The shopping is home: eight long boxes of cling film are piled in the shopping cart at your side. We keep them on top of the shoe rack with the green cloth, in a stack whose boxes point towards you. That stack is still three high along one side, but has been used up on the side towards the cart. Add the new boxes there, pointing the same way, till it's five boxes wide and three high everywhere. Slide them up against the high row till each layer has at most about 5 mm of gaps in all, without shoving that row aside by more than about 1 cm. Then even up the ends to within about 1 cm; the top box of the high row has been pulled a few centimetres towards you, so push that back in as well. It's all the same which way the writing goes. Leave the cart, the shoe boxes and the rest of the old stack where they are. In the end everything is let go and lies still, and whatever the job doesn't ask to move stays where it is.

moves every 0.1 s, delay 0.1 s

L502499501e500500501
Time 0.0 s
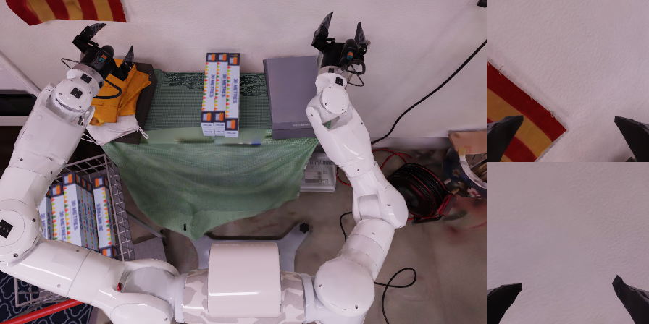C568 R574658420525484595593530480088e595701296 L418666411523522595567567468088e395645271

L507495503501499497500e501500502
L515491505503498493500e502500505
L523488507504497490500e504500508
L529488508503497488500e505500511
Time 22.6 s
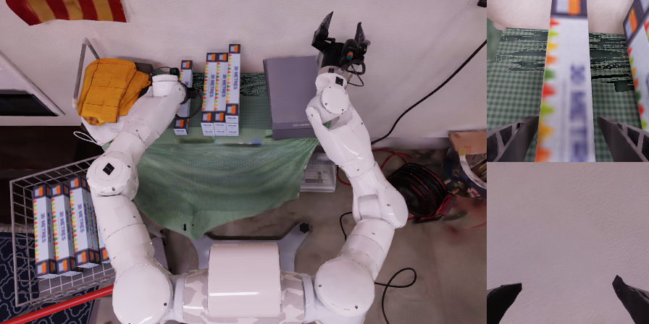C568 R574658420525484595593530480088e595701296 L450745419507582556599490503057e425679309

L493498508500488484500
L496502509499488484500
L503502510499488484500
L520502505499493490500
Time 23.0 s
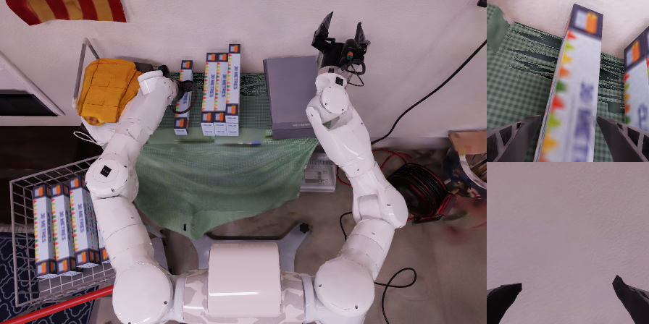C568 R574658420525484595593530480088e595701296 L449744422515580558594470517057e425681309

L530503500499498498500
L525503498
L511502498
L490490499500502505500
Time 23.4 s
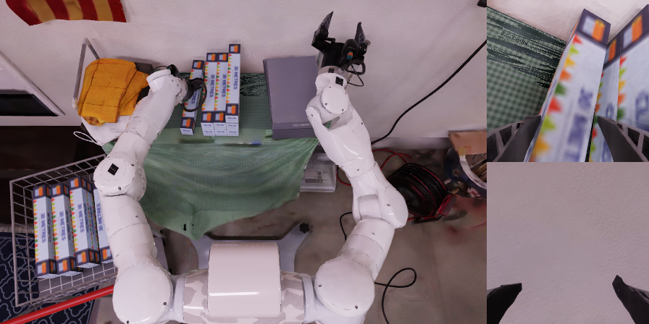C568 R574658420525484595593530480088e595701296 L458744423518579558591465520057e427681310

L482478500500505510500
L484463487501507514500
L491457473501509516500
L496472480501506510500
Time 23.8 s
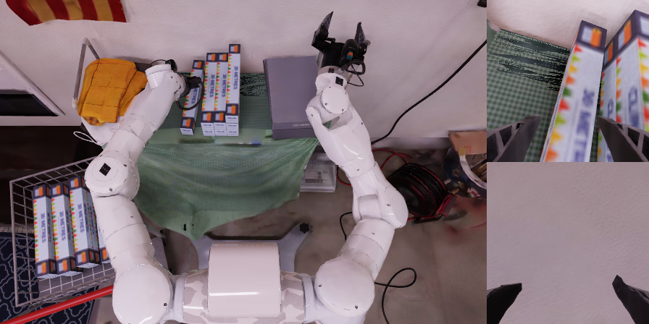C568 R574658420525484595593530480088e595701296 L455733417510582556598481509057e424677309

L494488495501501503500
L493500499
L495500500
L496500500
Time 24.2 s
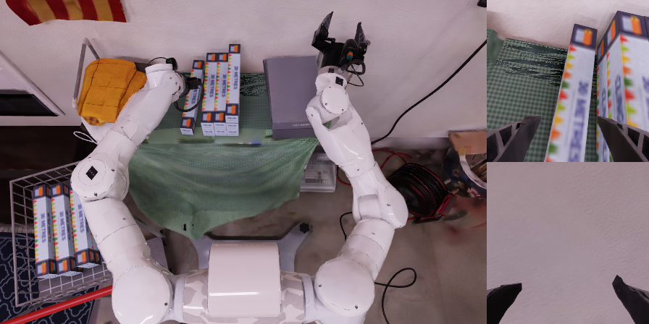C568 R574658420525484595593530480088e595701296 L455730416509582557598484508057e420674307

L497500500
L497500500
L497500500
L497500500
L497500500
L497500500
L497500500
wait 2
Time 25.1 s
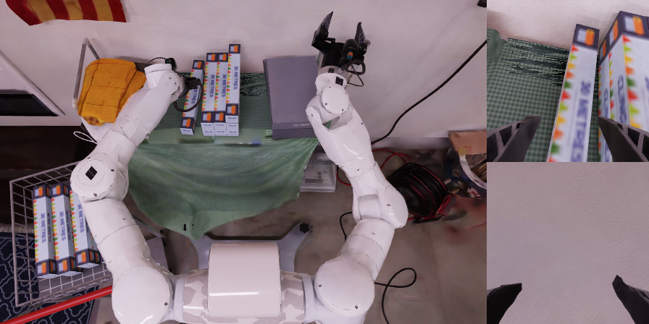C568 R574658420525484595593530480088e595701296 L454730416509582557598484508057e419674306

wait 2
L495496486502500502500
L490493473504501503500
L490492472503502502500
L487492471503501502500
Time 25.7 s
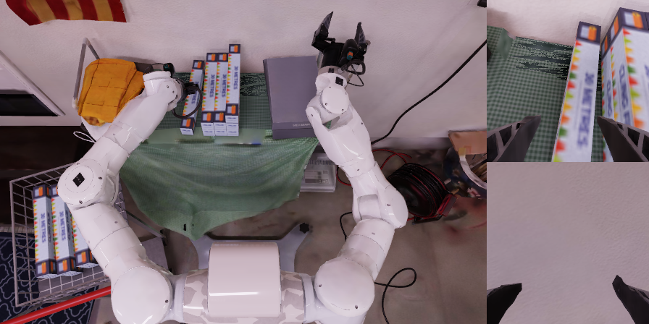C568 R574658420525484595593530480088e595701296 L451728408507580559599487506057e411673300

L488490469504501502500
L487491467504502502500
L486491467504501502500
L486491466504501502500
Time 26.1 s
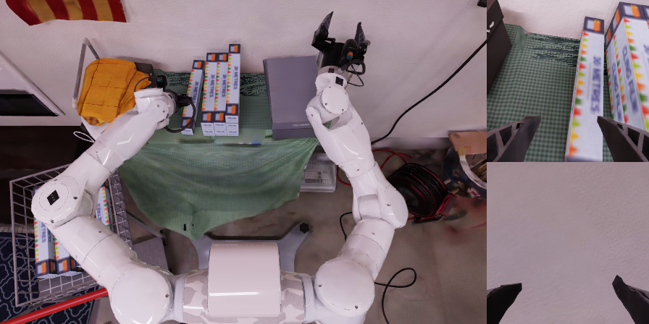C568 R574658420525484595593530480088e595701296 L447725397506577563599489504057e401673291

L487490467504501502500
L486490467504501502500
L486490466504501502500
L487490467504501502500
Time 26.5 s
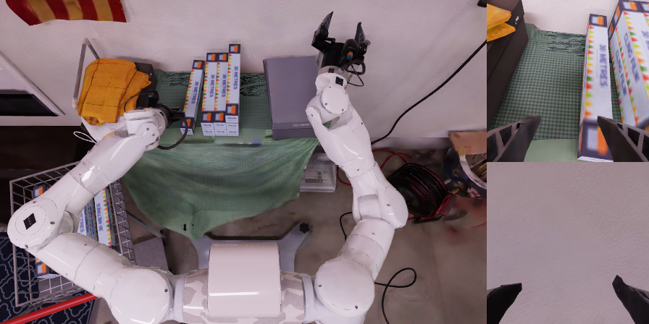C568 R574658420525484595593530480088e595701296 L442721382504574567600493502057e392673277

L486491468504501502500
L485491467504501502500
L484492468504500502500
L483495469503500502500
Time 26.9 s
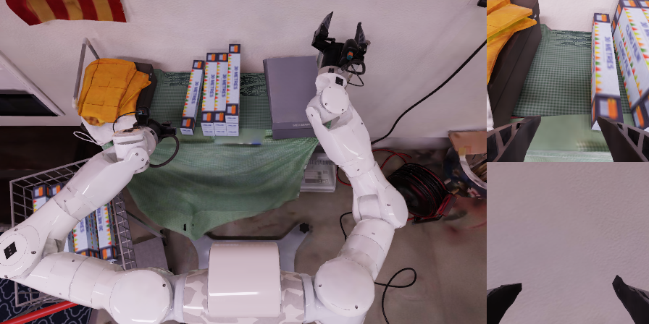C568 R574658420525484595593530480088e595701296 L436718369502570571600497500057e386673262

L481498468503500501500
L482499469502500501500
L479504470501498501500
L478507472
